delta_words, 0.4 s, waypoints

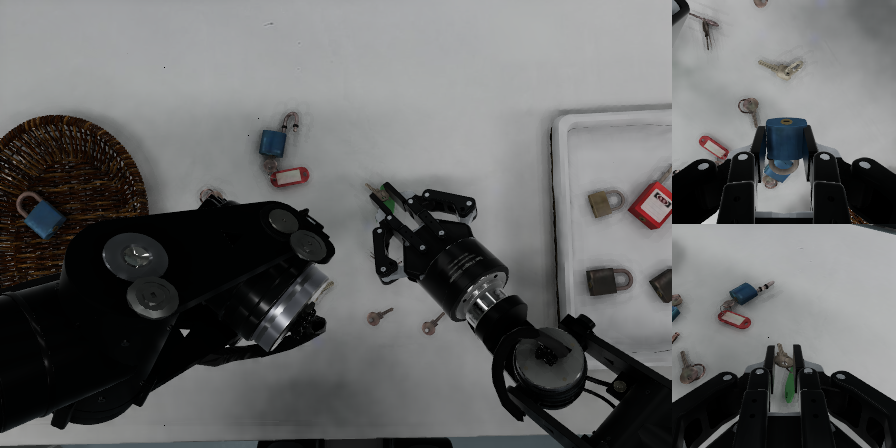R 44 642 104, -54 50 68, 80 4 60, 18. L -72 585 11, 0 100 0, -60 0 -80, 30. Camera 703, -2 99 12, 100 2 0

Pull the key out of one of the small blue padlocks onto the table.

R left 18 down 34 away 34 tipnear 2 cw 2 tipright 4 open 1 L right 0 close 30
